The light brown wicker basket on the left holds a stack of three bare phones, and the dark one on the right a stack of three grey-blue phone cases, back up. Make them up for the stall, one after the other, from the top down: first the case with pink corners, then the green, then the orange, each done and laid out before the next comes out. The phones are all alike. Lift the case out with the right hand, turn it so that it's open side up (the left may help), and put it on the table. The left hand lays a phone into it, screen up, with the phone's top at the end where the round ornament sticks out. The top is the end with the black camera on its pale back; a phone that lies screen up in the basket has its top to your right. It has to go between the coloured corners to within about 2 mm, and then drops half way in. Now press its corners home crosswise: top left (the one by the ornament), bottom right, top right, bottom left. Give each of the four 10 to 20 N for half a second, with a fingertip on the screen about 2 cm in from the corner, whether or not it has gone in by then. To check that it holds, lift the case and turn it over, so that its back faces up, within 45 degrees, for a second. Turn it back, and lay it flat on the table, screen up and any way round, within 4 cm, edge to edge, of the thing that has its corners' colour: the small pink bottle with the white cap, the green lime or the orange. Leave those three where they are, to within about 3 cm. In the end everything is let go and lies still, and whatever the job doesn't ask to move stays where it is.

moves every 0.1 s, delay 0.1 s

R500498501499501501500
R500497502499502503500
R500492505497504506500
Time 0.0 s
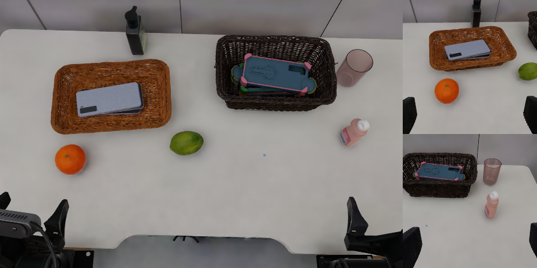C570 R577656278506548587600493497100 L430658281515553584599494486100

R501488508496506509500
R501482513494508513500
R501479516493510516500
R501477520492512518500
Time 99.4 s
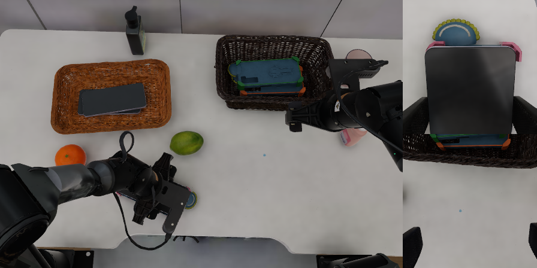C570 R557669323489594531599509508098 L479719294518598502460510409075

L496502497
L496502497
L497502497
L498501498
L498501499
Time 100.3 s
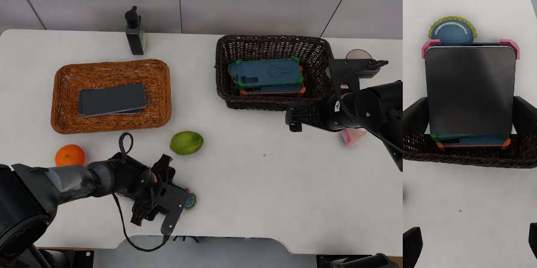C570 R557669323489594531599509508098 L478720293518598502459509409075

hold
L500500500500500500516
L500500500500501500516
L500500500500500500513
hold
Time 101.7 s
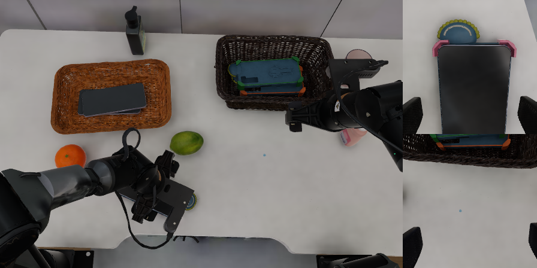C570 R557669323489594531599509508098 L479712294508600501458504409076

L496485499499501511460
L497491500500500507460
L498496500500500503460
L499498500500500502473
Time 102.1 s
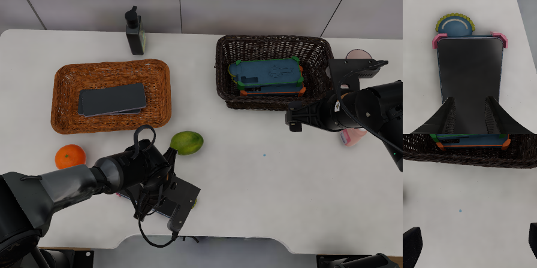C570 R557669323489594531599509508098 L478709293500600500458500409008

L500498500500501501492
hold
hold
hold
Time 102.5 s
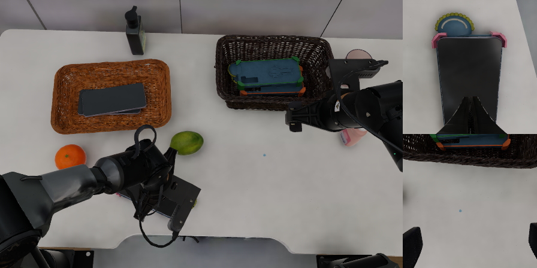C570 R557669323489594531599509508098 L478708293499600500457499410000

hold
hold
hold
L511510501
L522520502
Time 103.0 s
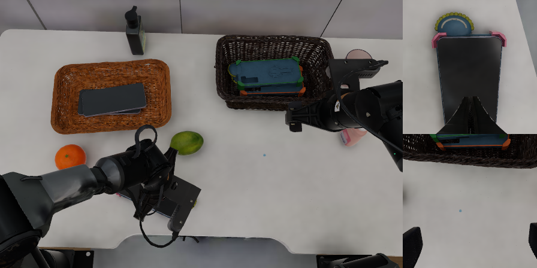C570 R557669323489594531599509508098 L479709293499600500457499410000

L530528503
L534530504
L524527504
L513523503
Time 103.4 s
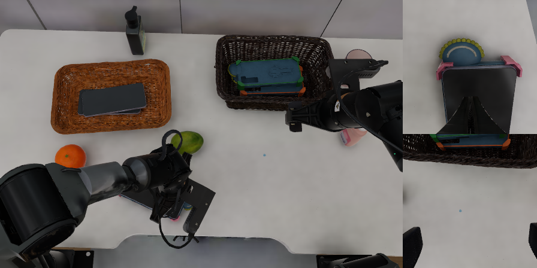C570 R557669323489594531599509508098 L487718293496600499456497410000

L505522502
L502522501
L501518500
L500515500
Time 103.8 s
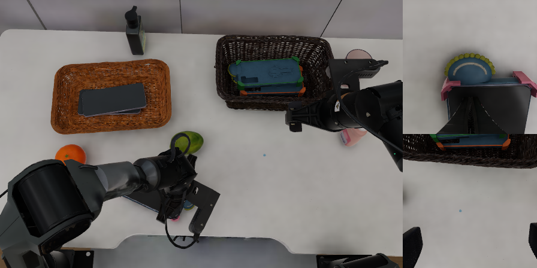C570 R557669323489594531599509508098 L488721293497600500456498410000

L500515500
L500515499
L500515499
L500515500
L501504500
L502493501
L487492502
L472492504
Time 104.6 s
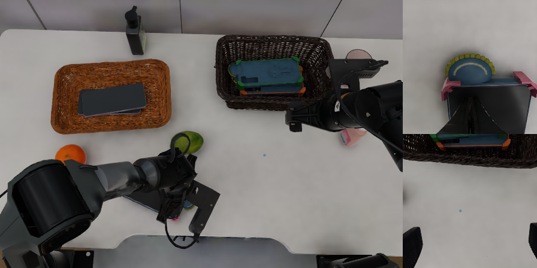C570 R557669323489594531599509508098 L488720294498600500457499410000

L464492504
L459496505
L459499505
L457500506
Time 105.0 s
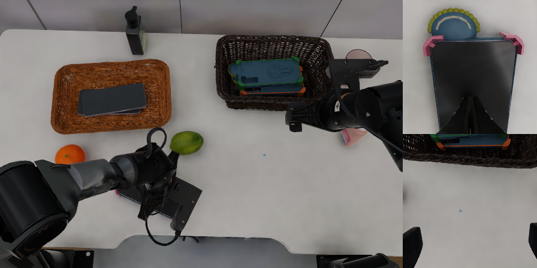C570 R557669323489594531599509508098 L475718295497600498457497410000

L469501506
L469502506
L465503506
L463504505
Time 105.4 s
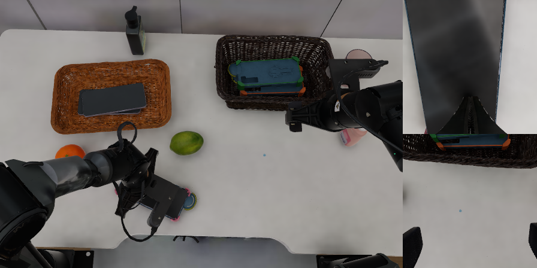C570 R557669323489594531599509508098 L463718297497600498458497409000

L473509504
L483513503
L492512501
L495512499
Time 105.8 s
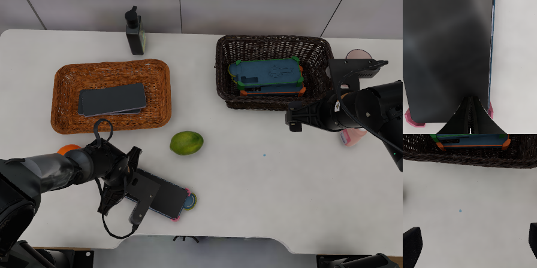C570 R557669323489594531599509508098 L457720298499600499457499410000

L496509499
L496508498
L496507498
L496507498
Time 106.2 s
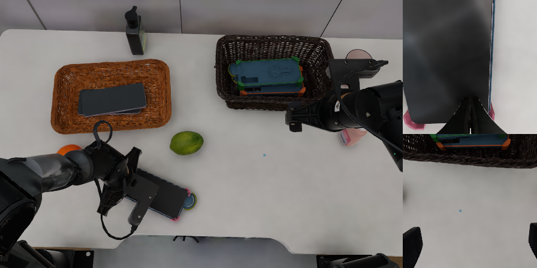C570 R557669323489594531599509508098 L457721298499600500456499410000

L496507499
L496507498
L497501499
L498495501
L511493494
L525491489
L530491487
L533493485
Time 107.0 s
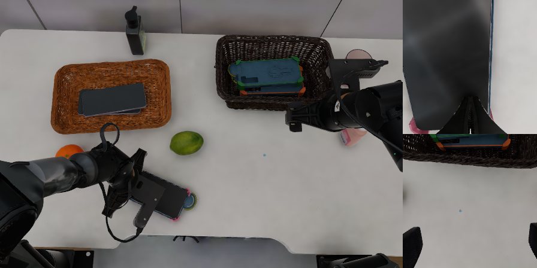C570 R557669323489594531599509508098 L463719295499600500456499410000

L536496484
L538498483
L526501487
L526503487
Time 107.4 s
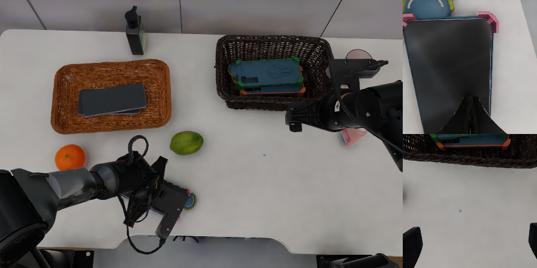C570 R557669323489594531599509508098 L475717290500600501456501410000

L530504485
L530504485
L520509488
L511514492
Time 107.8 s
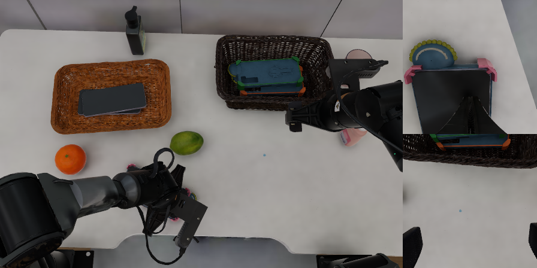C570 R557669323489594531599509508098 L483719286499600501456500410000

L504517496
L503517499
L503512500
L503511500
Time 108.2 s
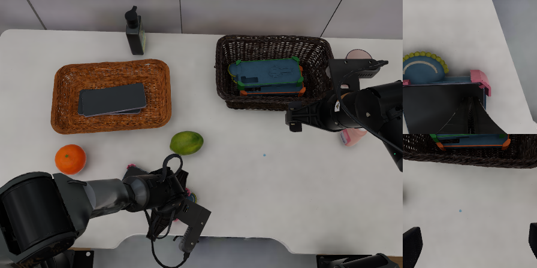C570 R557669323489594531599509508098 L483721284497600500456498410000

L503511501
L503511501
L503511500
L503511500
L504502501
L505493502
L494492511
L482491520
L475491525
L468495525
L464498525
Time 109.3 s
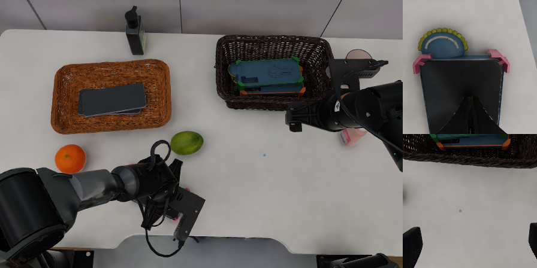C570 R557669323489594531599509508098 L478718292499600501457500409000

L463500526
L472500519
L472502519
L469503521
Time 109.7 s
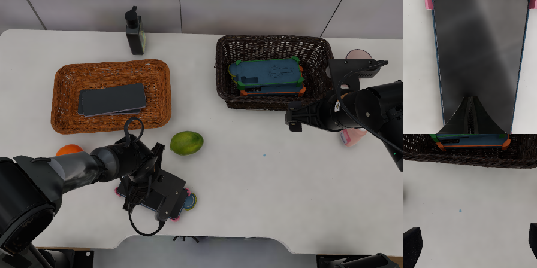C570 R557669323489594531599509508098 L469718301499600500458500409000

L468503522
L476509515
L485514508
L492517502
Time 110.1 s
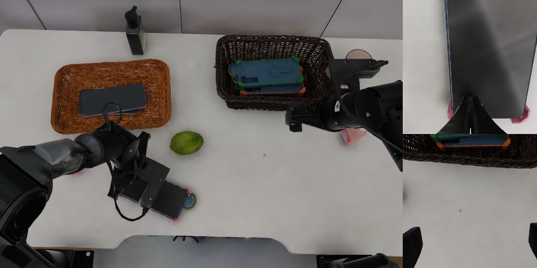C570 R557669323489594531599509508098 L461719306499600499458498409000

L495517500
L496512500
L496510499
L496509499
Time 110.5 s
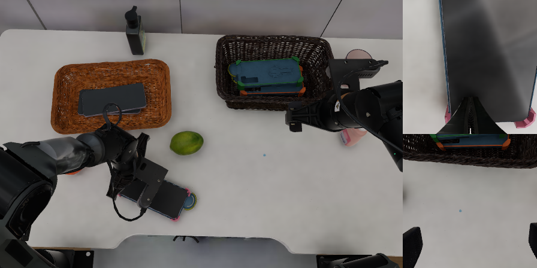C570 R557669323489594531599509508098 L461721307499600499457499410000

L496509499
L496509499
L496509499
L497501500
L498493501
L498486502500499501540
L499480503501500500540
L499465502500500500540
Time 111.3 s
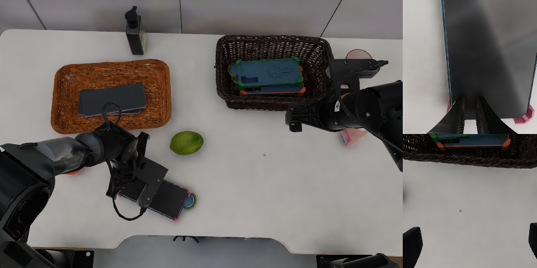C570 R557669323489594531599509508098 L461718307499600500457499410030

L498454501500499500540
L497457500500500500540
L497465498500500500540
L497481498499499500524
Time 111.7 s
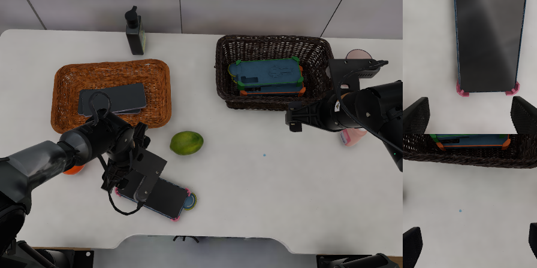C570 R557669323489594531599509508098 L461705308499600500456500410090

L497491499500499500509
L498497500
L498498501
L498499500
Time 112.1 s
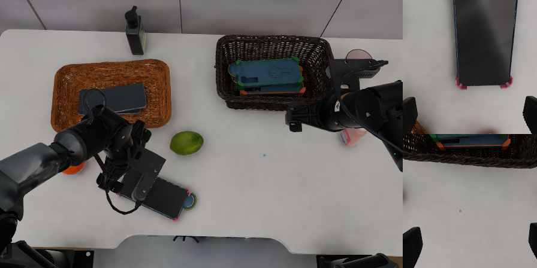C570 R557669323489594531599509508098 L461702307499600500457500410099

hold
hold
hold
hold
hold
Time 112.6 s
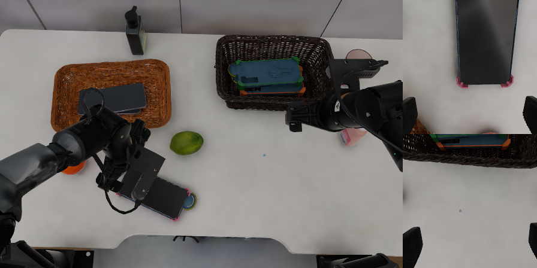C570 R557669323489594531599509508098 L461702308499600500457500410099

hold
hold
hold
R494500501500498499500 L497497503501499500500
R488500503499495499500 L494493505502497499500
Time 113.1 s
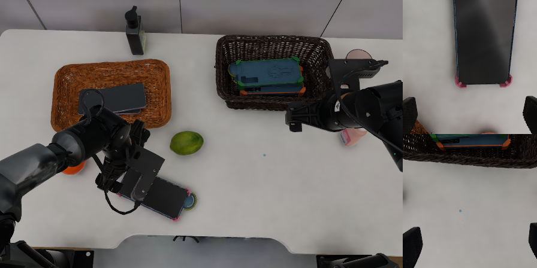C570 R557669323490594531599508508098 L460702307499600500457500410099

R475500505499490499500 L486485508504492498500
R463501507498486498500 L479479510505488497500
R468502505498488498500 L481483507504490498500
R467503503498487498500 L480483505504490498500
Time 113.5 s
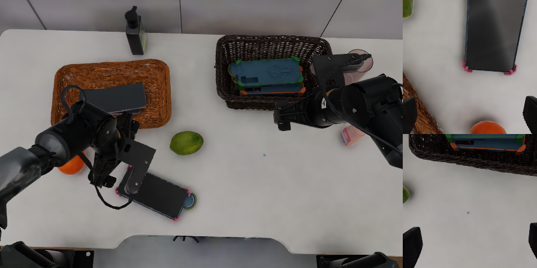C570 R548669325487595530598508519098 L455696311502600507468507406099

R463504502497486497500 L478482505505489497500
R457504502497484497500 L474478506506487497500
R469504501498488497500 L482485504504491498500
R469505499498488497500 L482485502504491498500
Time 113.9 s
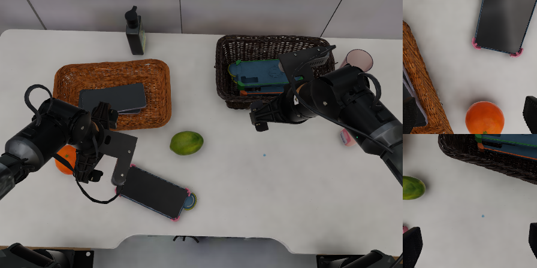C570 R536670326485595526595507532098 L448690314504599514480514403099

R464505497498486497500 L479484501505489498500
R457506496498484497500 L474480502506487498500
R468505496498488497500 L482485501504490498500
R468506494499488497500 L481485499504490498500
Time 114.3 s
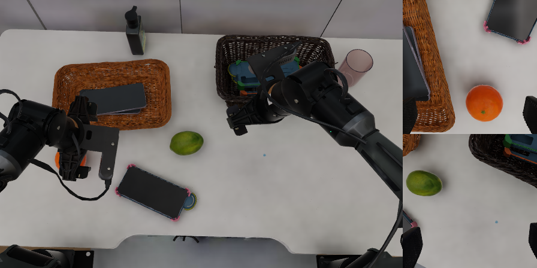C570 R525672325483596522589505544098 L441684315504598521493521403099

R465506492499487497500 L479484498505489498500
R458507490499485497500 L475481497507487498500
R469506492498488497500 L482486498505491499500
R470507489498488497500 L482487496505491499500
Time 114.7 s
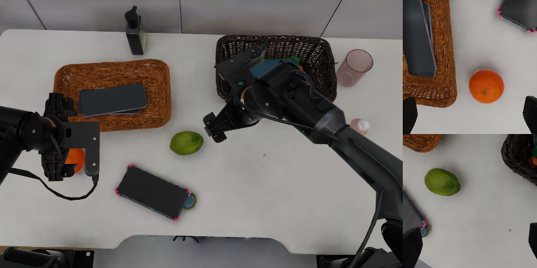C570 R513673323482596520583504556098 L433678315503596529505528404099

R467507486499487497500 L479485495505489499500
R460508483499486497500 L476482493506487498500
R470507487499489497500 L483487495505490499500
R471508485499489497500 L485489494504492499500
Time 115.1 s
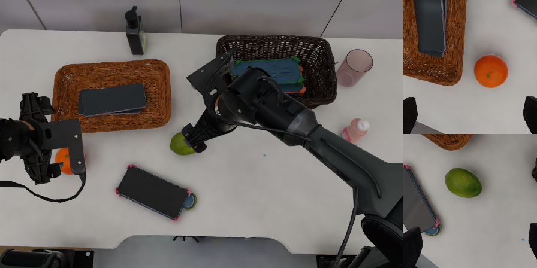C570 R503675319482597516576503565098 L426673314500594535518535408099

R468509483499488496500 L485489494504492499500
R463510479500486496500 L482487493505490499500
R472508483500489497500 L489491495504493499500
R474508481499489497500 L493494496502495499500
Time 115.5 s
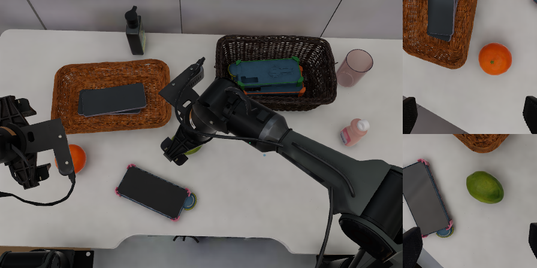C570 R493678314482597514567502574098 L421670312497592540526539412099

R471509479499488497500 L495496497502496499500
R466510474500486497500 L495495497502496499500
R474508480500489497500 L497497498
R476511479500490497500 L499498499
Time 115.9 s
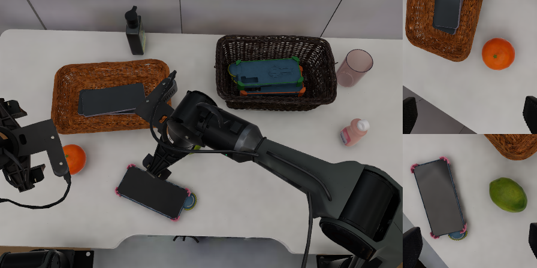C570 R483681308482598512558501581098 L419668311496591542530541414099

R476513478500490496500
R475514476499489496500
R480511480499491497500
R485512484499492496500
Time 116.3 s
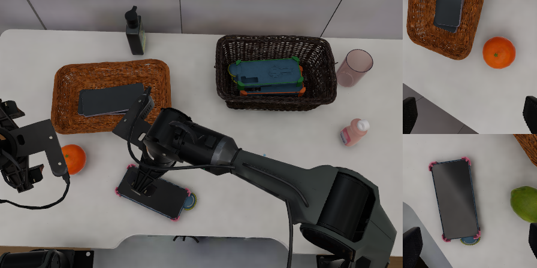C570 R476684302484598510550500587098 L418668311496591542530541414099

R488513486499494496500
R490514487499495496500
R492513489499495497500
R493510491500496497500
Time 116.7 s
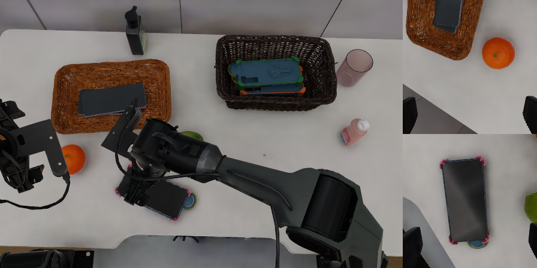C570 R473688298486599508546499589098 L419668311496591542530541414099

R494507493500496498500
R495507494500497498500
R496508495499497498500
R496510496499498498500
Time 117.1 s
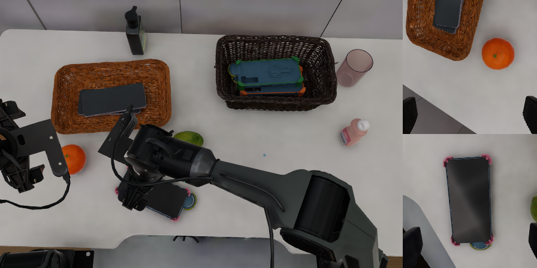C570 R472690297488599507545499589098 L419668311496591542531541414099

R497509497499498498500
R497507497
R497504497
R496502497
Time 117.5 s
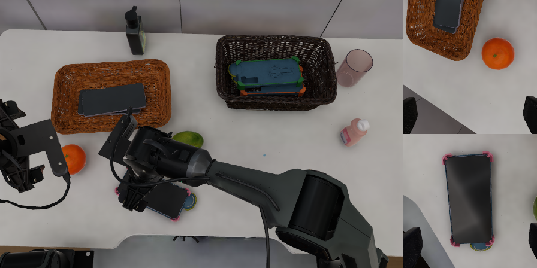C570 R472692297489599507544499590098 L419668311496591542531541414099

R496501497
R496501497
R497501497
R498501497
R499501497
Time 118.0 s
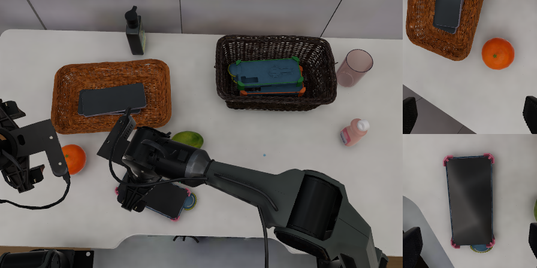C570 R471693297489599507543499590098 L419668311496591542531541414099

R500501498
hold
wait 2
R499509500499500498500
R497519501499500497500
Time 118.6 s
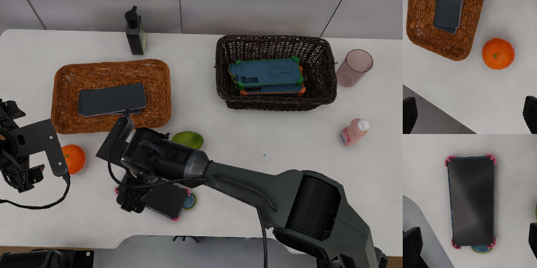C570 R471693296489599507543499590098 L419668311496591542531541414099

R497532501498500495500
R497540501497500494500
R496543501497500493500
R496529502498500496500
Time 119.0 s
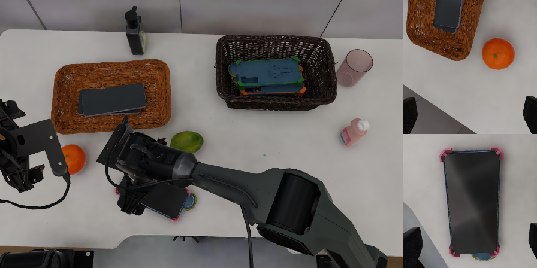C570 R470706296497600503542499591098 L419668311496591542531541414099

R497527503499500497500
R498526503499501498500
R498527503499501498500
R497525503499501498500
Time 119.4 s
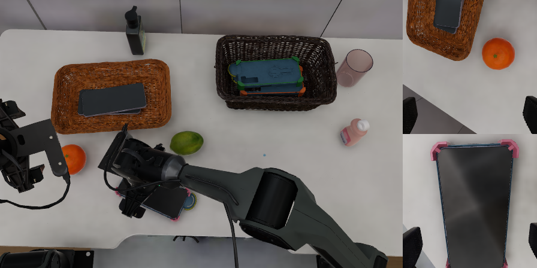C570 R470715295503600500542499591098 L419668311496591542531541414099

R497520504
R497513505
R497510505
R497509505
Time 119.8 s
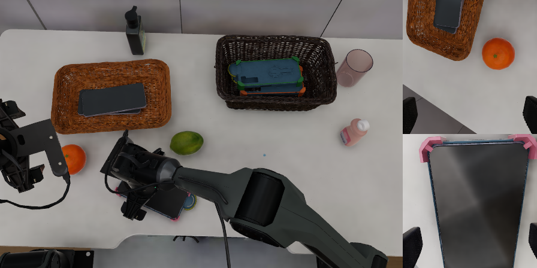C570 R470721295505600499541499591098 L419668311496591542531541414099

R498509505
R498509505
R499510505
R500511504
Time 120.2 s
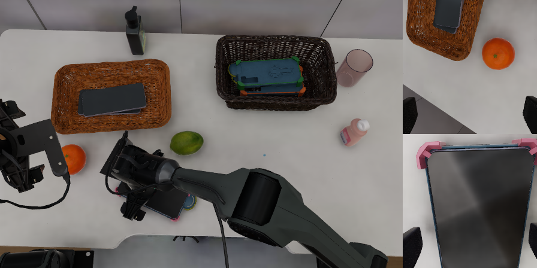C570 R469723295504600500541499591098 L419668311496591542531541414099

R500509504500501500500
R501506504
R501503504
R500500505
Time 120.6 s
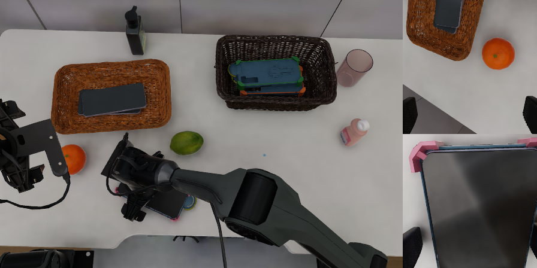C570 R469726295504600499541499591098 L419668311496591542531541414099

R501500505
R501500505
R501500504
R500500502
hold
R500500501500501500460
